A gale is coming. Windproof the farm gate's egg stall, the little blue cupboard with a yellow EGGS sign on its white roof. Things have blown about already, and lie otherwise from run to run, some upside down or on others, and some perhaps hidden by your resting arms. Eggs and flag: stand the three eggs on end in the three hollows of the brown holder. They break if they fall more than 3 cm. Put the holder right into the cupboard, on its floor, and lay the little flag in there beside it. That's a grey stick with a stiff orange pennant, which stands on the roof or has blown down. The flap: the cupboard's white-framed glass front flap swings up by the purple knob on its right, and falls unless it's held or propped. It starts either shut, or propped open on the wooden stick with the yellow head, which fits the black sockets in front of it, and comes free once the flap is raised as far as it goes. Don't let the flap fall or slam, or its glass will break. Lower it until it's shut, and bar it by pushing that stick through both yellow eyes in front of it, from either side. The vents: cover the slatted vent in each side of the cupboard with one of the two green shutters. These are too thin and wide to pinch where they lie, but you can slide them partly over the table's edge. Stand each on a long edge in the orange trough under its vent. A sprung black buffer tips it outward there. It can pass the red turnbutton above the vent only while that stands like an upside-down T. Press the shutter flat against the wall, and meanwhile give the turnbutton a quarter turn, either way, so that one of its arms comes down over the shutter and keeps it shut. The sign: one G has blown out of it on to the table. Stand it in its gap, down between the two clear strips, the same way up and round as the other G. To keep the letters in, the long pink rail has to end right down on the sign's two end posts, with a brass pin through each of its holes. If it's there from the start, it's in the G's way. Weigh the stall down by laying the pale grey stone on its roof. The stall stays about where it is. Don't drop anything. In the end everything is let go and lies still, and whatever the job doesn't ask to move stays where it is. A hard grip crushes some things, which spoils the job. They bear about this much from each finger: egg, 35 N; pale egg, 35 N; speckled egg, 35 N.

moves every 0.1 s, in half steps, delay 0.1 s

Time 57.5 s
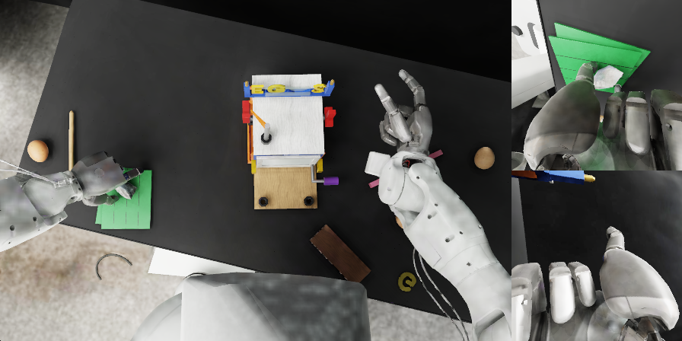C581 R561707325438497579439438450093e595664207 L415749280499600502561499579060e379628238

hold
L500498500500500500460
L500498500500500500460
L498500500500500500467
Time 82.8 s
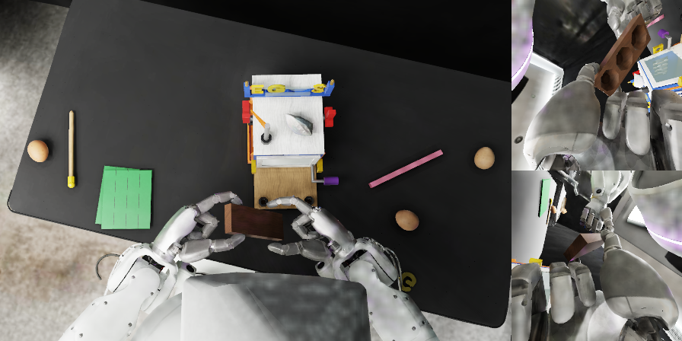C581 R504717254400505497502480402071e584684168 L485703256600507506492520598052e398666172

R520498500
R518500500
R516500500
R512498501
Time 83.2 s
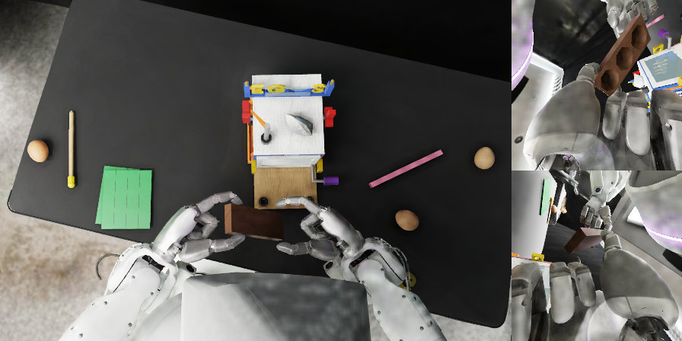C581 R508717254400505497502480402071e586682167 L485703256600507506492520598052e398666172

R512498499
R512498499
R510500499
R508500499e495502492
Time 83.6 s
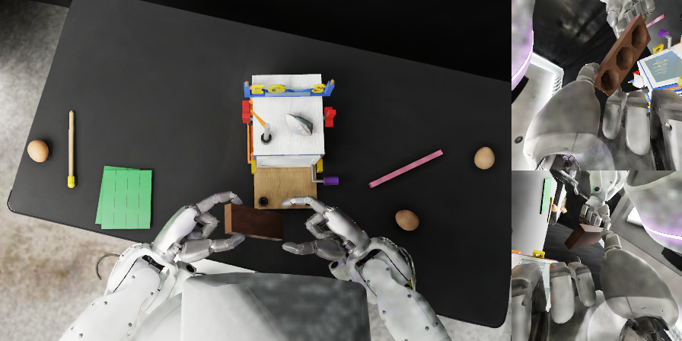C581 R511717254400505497502480402071e587681167 L485703256600507506492520598052e398666172

R508498499e493504491
R506500499
R506500499
R506500499
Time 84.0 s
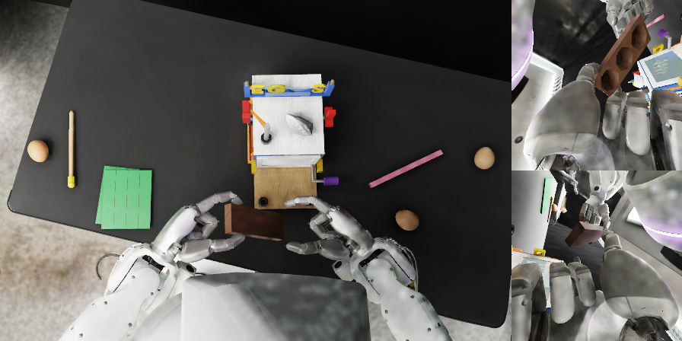C581 R513717254400505497502480402071e587682166 L485703256600507506492520598052e398666172

R508500499
R508498499
R506498499
R506498499
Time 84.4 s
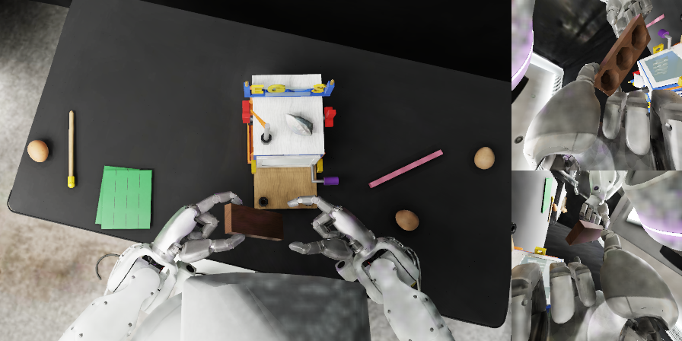C581 R514717254400505497502480402071e587681166 L485703256600507506492520598052e398666172

R506500499
R506500499
R506498499e493504493
R508498499e493504491
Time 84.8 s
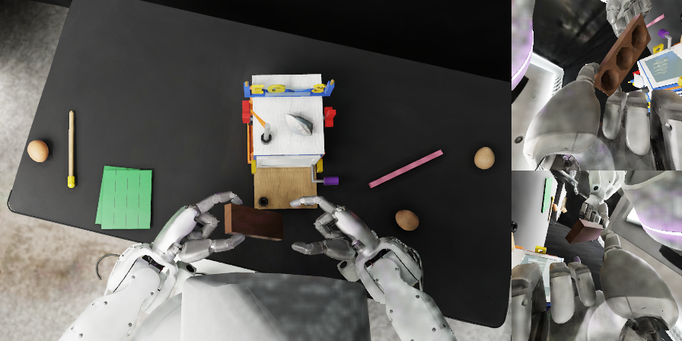C581 R516717254400505497502480402071e588681166 L485703256600507506492520598052e398666172

hold
hold
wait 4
R514512503497502492500e508494499
R555544506493508475500e528476497
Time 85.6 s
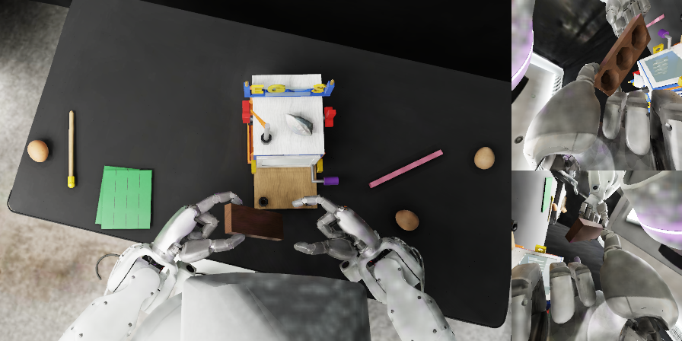C581 R517717254400505497502480402071e587681165 L485703256600507506492520598052e398666172

R611574509489516455500e552452495
R664586509486522439500e566432493
R704578509485524429500e570416493
R724556505487526427500e564408494
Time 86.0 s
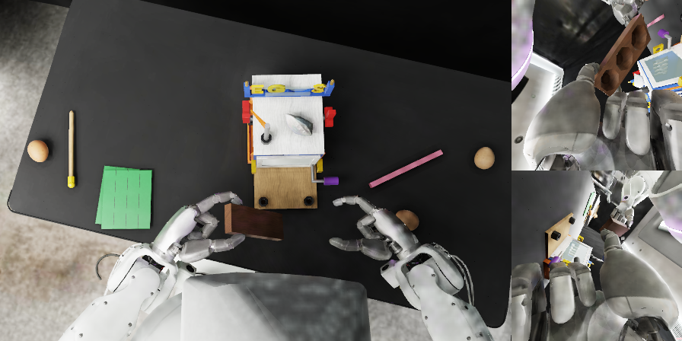C581 R545733256410542507480474405071e598670163 L485703256600507506492520598052e398666172

R713528502491526435500e552412495
R677504500495520448500e536428496
R608494499497512468500e520454498
R540496500501504488500e508482499
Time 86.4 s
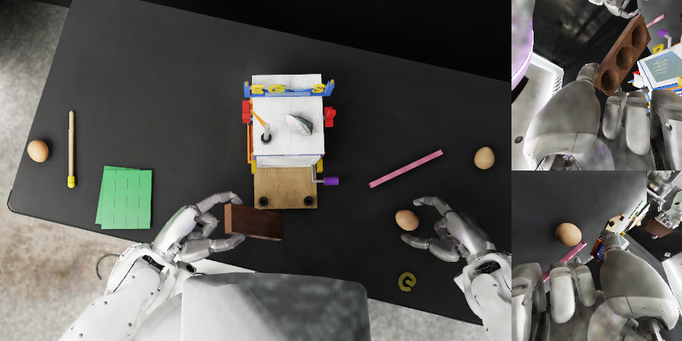C581 R585738256438577516455482412071e608654162 L485703256600507506492520598052e398666172

R506500501
hold
hold
hold
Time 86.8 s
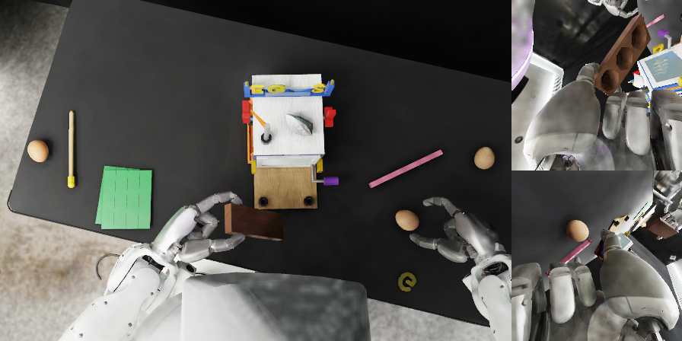C581 R588738256441579517454484413071e609652162 L485703256600507506492520598052e398667172

L500498502e500500502
L503496506498500496490e499502506
L505492510493500493490e495504513
L509488513491500491490e492504519
L514488517489498489490e490506525
L514486521485498487490e489506531
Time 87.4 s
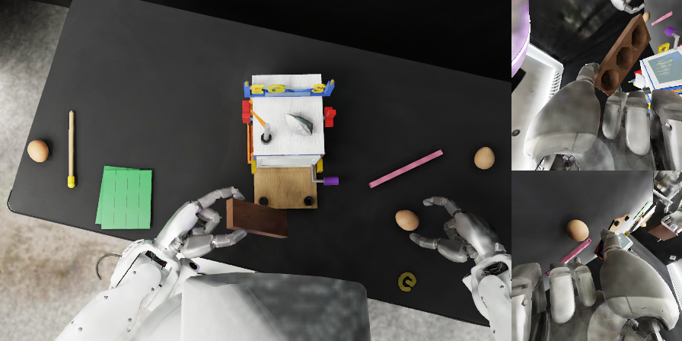C581 R588738256441579517454484413071e609652162 L487701258600503507493525597052e397667175

L516486522482500486490e488506535
L518486522478500484490e488506541
L519488524474502485490e486504544
L520492522472502485490e485502548
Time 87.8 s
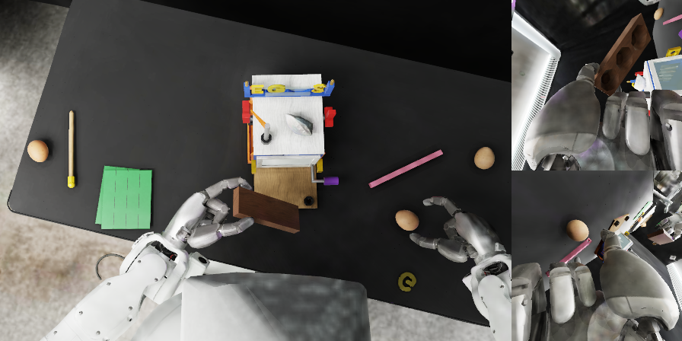C581 R588738256441579517454484413071e609652162 L491698264599491508496542591052e394668183

L520496520470504485490e485500552
L520502518467504487490e483496554
L520506514463506490490e483492554
L517512512461506492490e483490554
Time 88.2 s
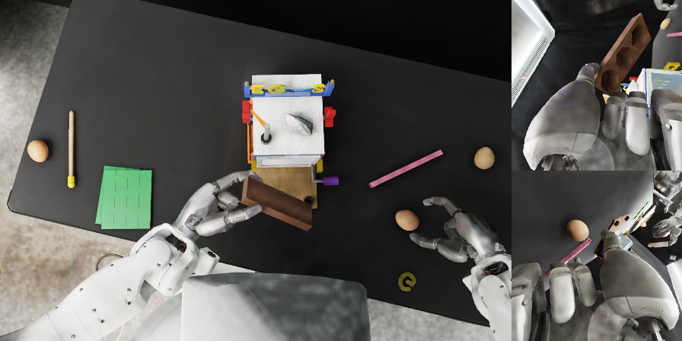C581 R588738256441579517454484413071e609652162 L495698268598482509504563577052e391668195

L515516509459506494490e484486556
L512520503457506496490e483482554
L508526499456506498490e485480552
L504528498456508500490e485476552
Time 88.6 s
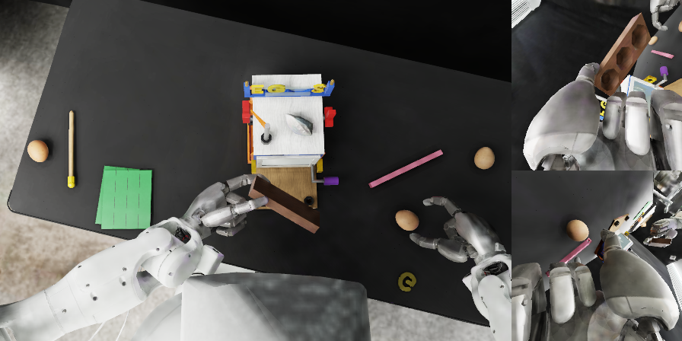C581 R588738256441579517454484413071e609652162 L498702269597481512510585552052e388665206

L499528494456506500490e485474550
L495528490454504503490e487472546
L491530487454504505490e486470542
L485528487456502504490e488468537
